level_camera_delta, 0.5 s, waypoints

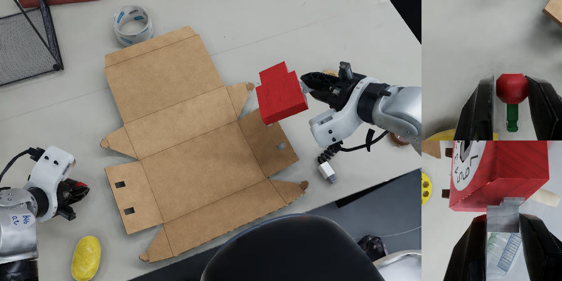R 165 502 295, -59 55 59, -49 -82 28, 21. L -245 639 154, 30 85 44, 89 -7 -46, 21. Camera 674, 0 93 36, 100 0 0

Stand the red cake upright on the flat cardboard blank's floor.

R398516505455519551479 L511501478502515505479
